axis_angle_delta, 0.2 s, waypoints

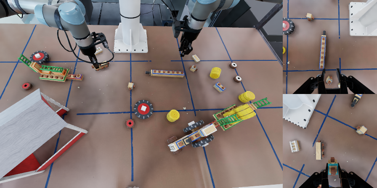R 329 -214 119, 0 0 -100, 91 42 0, 32. L 283 309 170, 0 0 -100, -100 2 0, 45. Camera 803 5 700, -42 7 -90, 6 100 5

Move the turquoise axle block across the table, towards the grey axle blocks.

right position: 5.9 5.5 -4.9; rotation: 0.00 0.00 1.00 2.0; gripper: 2.2
left position: 0.0 0.0 0.0; rotation: 0.88 -0.01 0.47 0.4; gripper: 4.5
